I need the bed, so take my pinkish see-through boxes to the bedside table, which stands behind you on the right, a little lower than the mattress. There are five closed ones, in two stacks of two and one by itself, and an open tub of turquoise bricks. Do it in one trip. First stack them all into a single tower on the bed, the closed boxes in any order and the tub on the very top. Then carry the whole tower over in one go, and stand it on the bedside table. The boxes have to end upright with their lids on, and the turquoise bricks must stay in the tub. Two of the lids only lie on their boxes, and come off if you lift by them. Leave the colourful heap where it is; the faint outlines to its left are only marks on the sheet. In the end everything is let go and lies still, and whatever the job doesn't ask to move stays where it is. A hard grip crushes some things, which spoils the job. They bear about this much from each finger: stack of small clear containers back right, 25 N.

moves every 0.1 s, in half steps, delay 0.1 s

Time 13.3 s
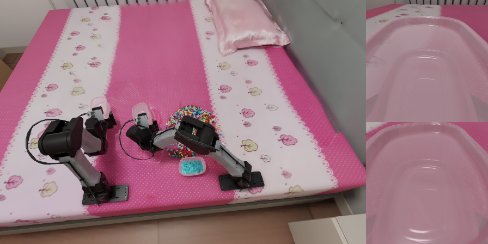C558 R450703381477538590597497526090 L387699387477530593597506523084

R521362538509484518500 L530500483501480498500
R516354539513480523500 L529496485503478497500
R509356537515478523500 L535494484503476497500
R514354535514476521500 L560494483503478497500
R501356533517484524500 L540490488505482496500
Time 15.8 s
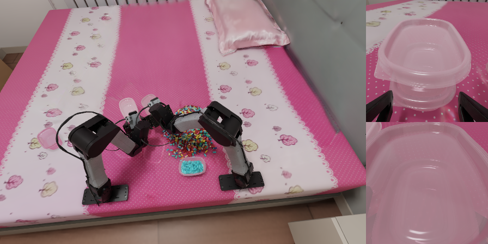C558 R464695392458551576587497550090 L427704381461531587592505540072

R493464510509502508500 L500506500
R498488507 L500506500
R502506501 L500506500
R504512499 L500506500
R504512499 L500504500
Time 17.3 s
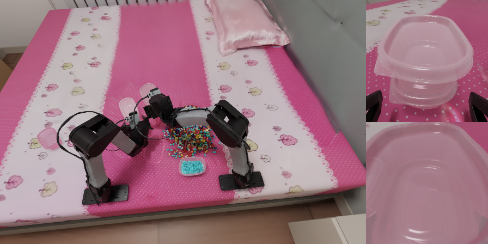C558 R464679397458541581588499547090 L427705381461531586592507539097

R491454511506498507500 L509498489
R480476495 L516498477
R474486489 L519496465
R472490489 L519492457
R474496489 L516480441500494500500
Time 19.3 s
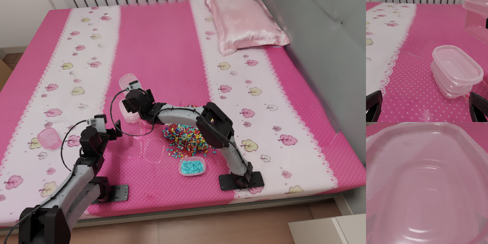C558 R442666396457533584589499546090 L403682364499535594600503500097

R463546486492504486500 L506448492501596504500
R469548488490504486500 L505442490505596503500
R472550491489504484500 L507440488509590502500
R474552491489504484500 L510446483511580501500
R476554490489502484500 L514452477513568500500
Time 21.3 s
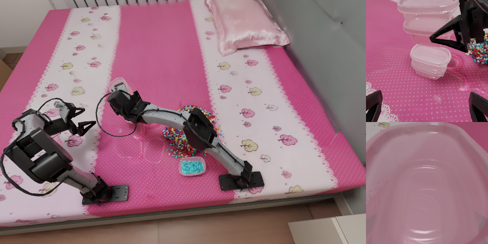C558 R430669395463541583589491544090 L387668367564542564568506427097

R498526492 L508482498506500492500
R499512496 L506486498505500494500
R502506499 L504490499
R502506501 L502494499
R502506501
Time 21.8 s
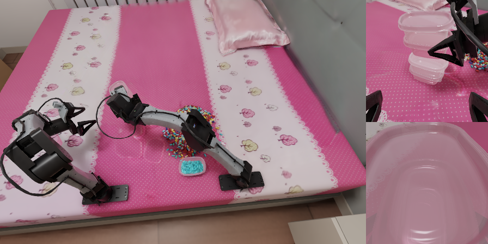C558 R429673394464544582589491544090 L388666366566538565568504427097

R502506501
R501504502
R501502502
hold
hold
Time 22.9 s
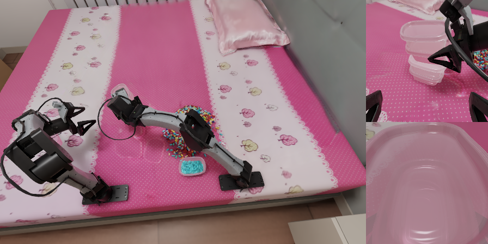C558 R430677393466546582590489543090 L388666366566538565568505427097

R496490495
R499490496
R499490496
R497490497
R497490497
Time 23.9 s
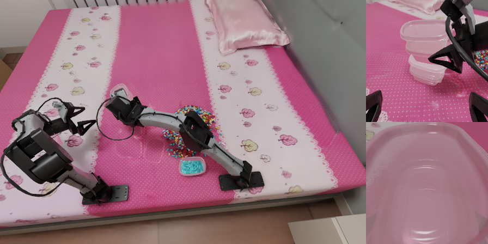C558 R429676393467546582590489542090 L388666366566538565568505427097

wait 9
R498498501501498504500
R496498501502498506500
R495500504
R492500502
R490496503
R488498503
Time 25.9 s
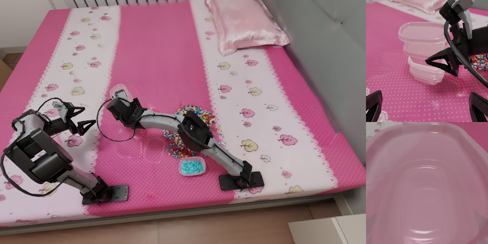C558 R427680393464541584591494542090 L388666366566538565568505427097

R507496496506498515500
R508496493506498515500
R508498493506498513500
R507500494503498510500
R505500494502496506500
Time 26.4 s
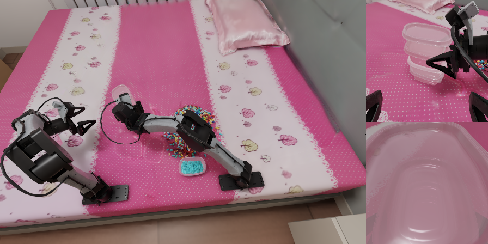C558 R429682393461533586591501541090 L388666366566538565568505427097

R505500494
R504500493
R504500493497496497500
R504500493497494497500
R504502493496496495500
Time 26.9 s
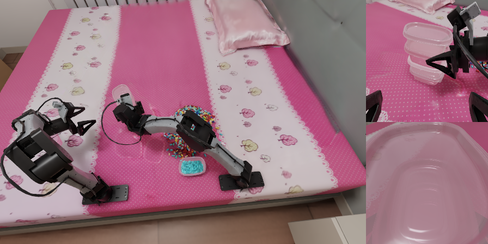C558 R429682393461530587592503540090 L388666366566538565568505427097

R504500493496496495500
R502500493496496495500
R503500495
hold
hold
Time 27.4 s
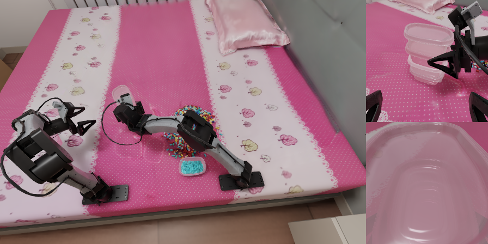C558 R429682393460532586591503542090 L388666366566538565568505427097

hold
hold
hold
R501502502500500500514
R500500500500500500508
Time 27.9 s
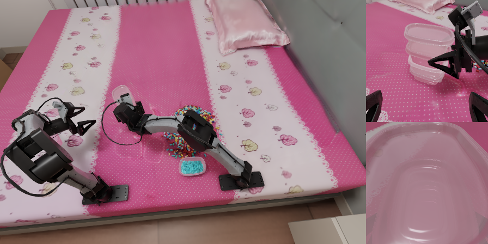C558 R429682392460533585591502542091 L388666366566538565568505427097

R500500500501500502506
R498496501
R499494502
R497488503
R499470498 L490506495498492501500
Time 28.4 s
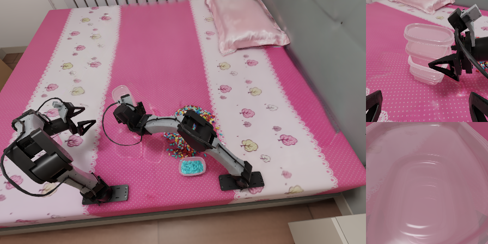C558 R430683392460534585591501542097 L388666366566538565568505427097

R500452494 L478512490496482501500
R510440476 L465524481494468502500
R517434460 L457536475492460502500
R529448435 L450540479492456502500
R533466422497502497500 L446540485492454502500
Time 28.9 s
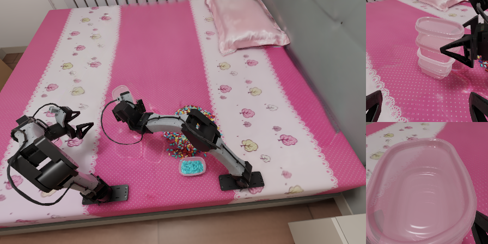C558 R431675389458532585590503543097 L383668362554540574579506439097

R531488435496504495500 L454532493492464500500
R540494445494496495500 L450532492492462500500
R557498452494488495500 L444534487492458500500
R560494483499474498500 L440544480492452500500
R544476514506462507500 L438542479492448502500
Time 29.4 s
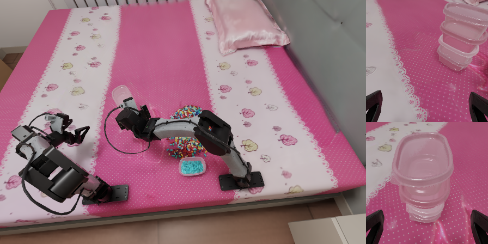C558 R440672376455537581588501548097 L374674357533544583592504461097

R528468540510452514500 L434540480492448502500
R523472550512446513500 L429538479492446502500
R514474540514440513500 L427536479492446502500
R506470527515434514500 L427538478492444502500
R504466522515432514500 L429536477492444502500
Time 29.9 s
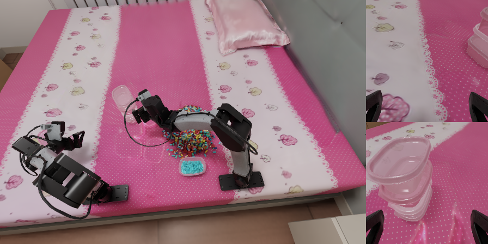C558 R451670386435533569574503568097 L365681351506550586600503491097

R508466521515432514500 L426536476492444502500
R509466518515432514500 L426534474492444502500
R512472513513432515500 L426532474494444502500
R514478511512430513500 L430530475495446504500
R512482513510430514500 L434526475495448504500
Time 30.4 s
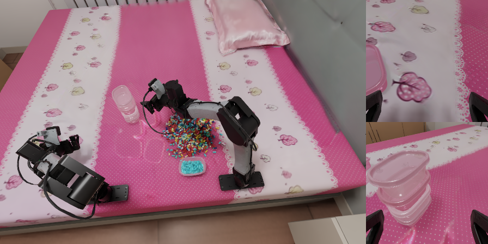C558 R458665397414524545547505588097 L355689345481556580597502522097

R512486519508430514500 L437524477497452503500
R512500521505430511500 L439524476497454503500
R506516505502446506500 L453520482499466502500
R506524498497450503500 L458520483499468502500
R508526498494452502500 L461518486499470502500
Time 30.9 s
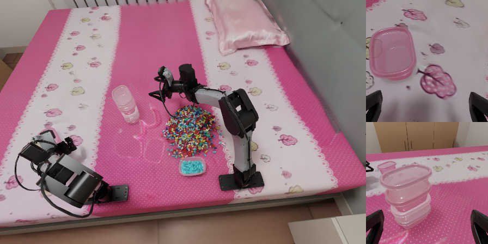C558 R463658406402513517517501599097 L347693340462560571589502546097

R508524506495454504500 L463518486499470502500
R510532507492466500500 L472516489499478502500
R512538507489472499500 L477512492501480504500
R507536502489474499500 L479512494501484504500
R504534507491474498500 L481514493501484502500
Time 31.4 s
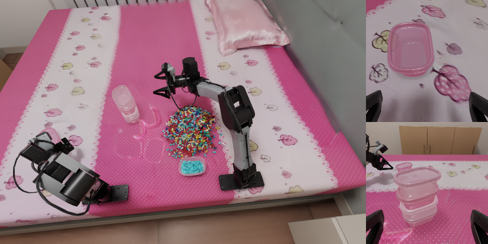C558 R464656408400509497497499600097 L342695338453561564582503557097

R507534508491476498500 L482512495499484502500
R510536514489478499500 L482512495499484502500
R514538513489478497500 L482512495501484504500
R509540510489482497500 L482510495501486504500
R504542505487486498500 L487506498501490504500
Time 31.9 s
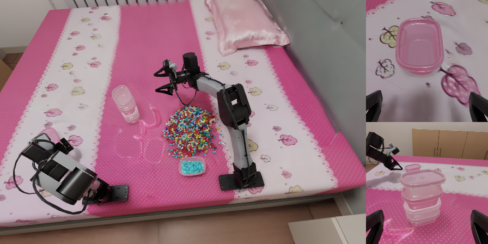C558 R465655410401508485485497599097 L340697336449563559577503563097

R500544500486490496500 L492504500501494504500
R498542501488492495500 L494504502501496504500
R497540505488494495500 L494502502
R497538505489496497500 L494502502
R499536504489496497500 L496502501
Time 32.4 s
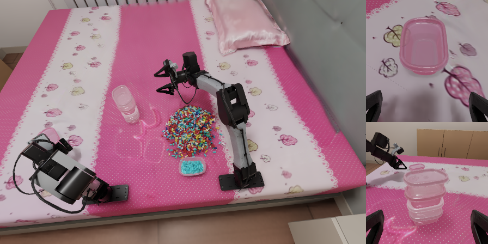C558 R465656409402508481481499598097 L339697336448563558576503565097

R501526502493498498500
R502510501
hold
R501494502
R500494500
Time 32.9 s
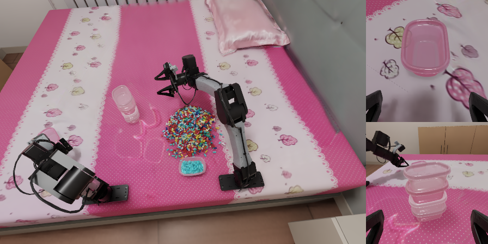C558 R465661410402508480480504598097 L339697336446561558575504566097

R500494500
R500494500
R500494500
R500496500
R500496500
R500496500
R500496500
R500496500
R500496500
R500496500
R500496500
R500496500
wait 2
L487510514
L472518527
L454520541
L434502553505498509500
L422482560509496516500
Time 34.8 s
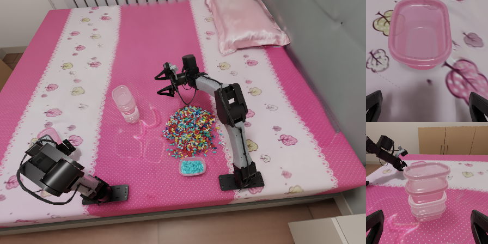C558 R465661410402508480480503598097 L338706339452568556576501565097

L422476562511496518500
L426480559511496516500
L427484557510496514500
L429488556508496512500
L431490557508496512500
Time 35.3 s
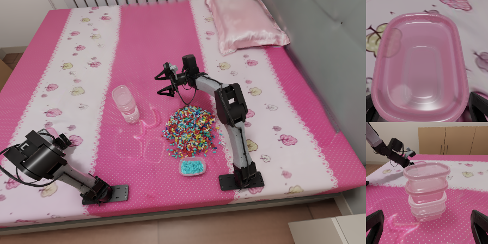C558 R465661410402508480480503598097 L327709349450566557576502565097

L450484542507496510500
L466480525507496510500
L476476511507496508495
L479476508505496509495
L479478508504498507494
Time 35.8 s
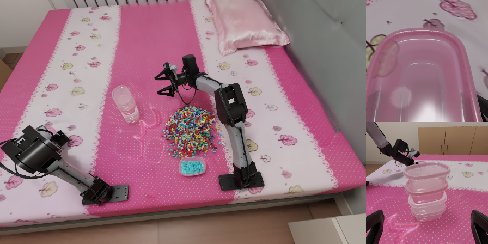C558 R465661410402508480480503598097 L322710354449564557576503565094

L481478508504498507494
L484480509504498507494
L489486505504498505500
L492492502
L497496503
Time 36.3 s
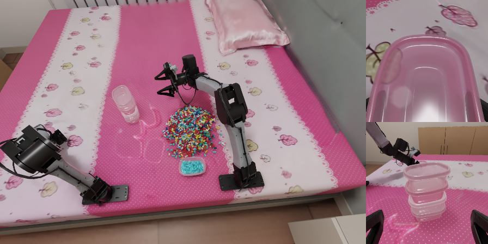C558 R465661410402508480480503598097 L320708355447562558575504566088

L497498503
L498500501500500500495
L500500500500500500507
hold
hold
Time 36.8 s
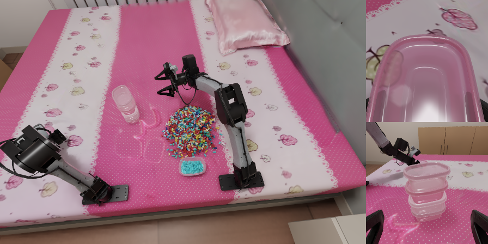C558 R465661410402508480480503598097 L320708355446561558575504566087

hold
L502476499
L502452499
L508410500
L515374502
L550374513498506499500
L585400519494508495500
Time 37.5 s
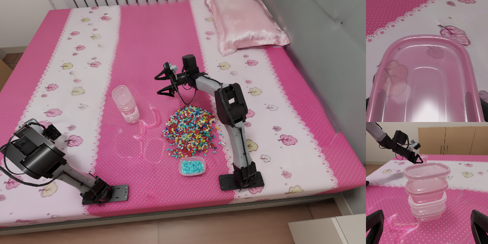C558 R465660410402508480480503598097 L319693357444558559575505566087

L606450519488510489500
L605484511487506485500
L592494507486504487500
L561500495489498491500
L559494495492500494500
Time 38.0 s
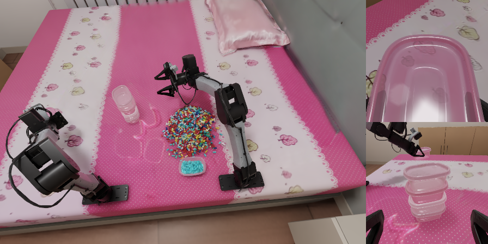C558 R465660410402508480480503598097 L337679365450559563581505559087

L564486498493500496500
L576478505493502496500
L563484502493502498500
L556482500493500498500
L557476502493498498500
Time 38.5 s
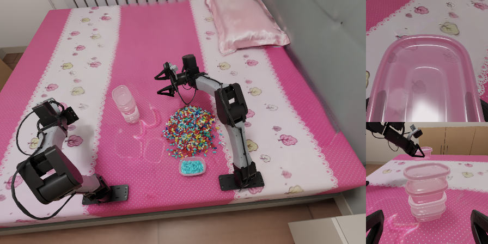C558 R465660410402508480480503598097 L350676369454561564584506554087

L569466509496500499500
L553468503
L550468500498498501500
L554472499496498499500
L569466507494500500500
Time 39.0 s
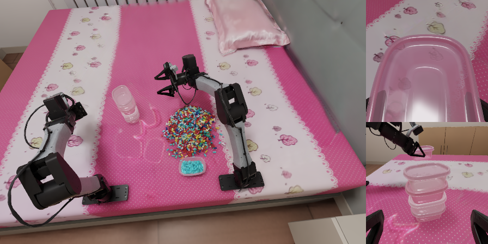C558 R465660410402508480480503598097 L362672373456562565586506551087

L551470502
L546470499496496501500
L549472498494496502500
L566466504494500502500
L548474501
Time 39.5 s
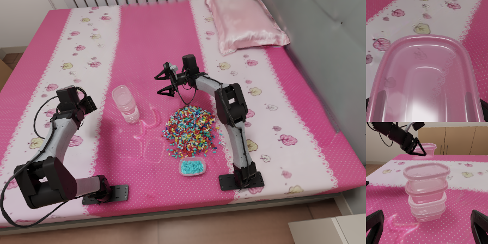C558 R465660410402508480480503598097 L375666378460563567588507547087

L541480498494496502500
L546488499490496501500
L562482507490498501500
L544484502492498502500
L539486499490496503500
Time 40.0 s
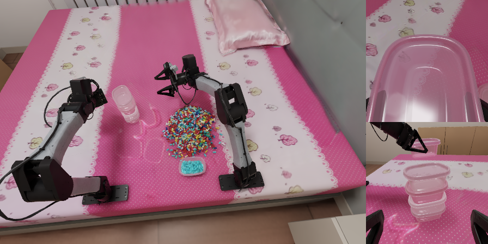C558 R465660410402508480480503598097 L389659383463562569590506542087

L543486498488496503500
L559478508488500503500
L544486500490500503500
L537488498491498505500
L541488498489498505500
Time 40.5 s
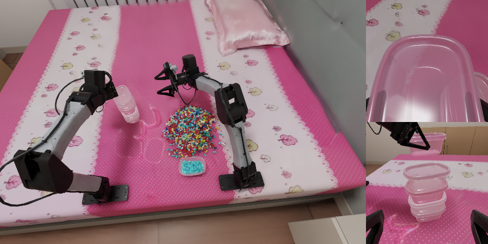C558 R465660410402508480480503598097 L401654387466563570592507538087

L550482506491498505500
L540486501491498505500
L526496495488496508500
L517502493484494509500
L520504496484496509500
